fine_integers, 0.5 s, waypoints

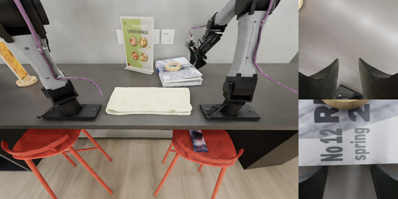R 366 -272 46, -5 62 -79, 99 10 1, 70. L 195 475 203, 54 29 -79, 49 -87 1, 33. Camera -328 2 343, 77 1 -64, 1 -100 0
36579,-27222,4622,-17322,-19255,-6144,6989,19513,47543,20322,-27468,-7177,-9371,3312

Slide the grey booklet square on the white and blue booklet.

36709,-27379,4637,-17385,-19237,-6165,7021,19780,49235,21289,-27404,-7091,-9472,3326
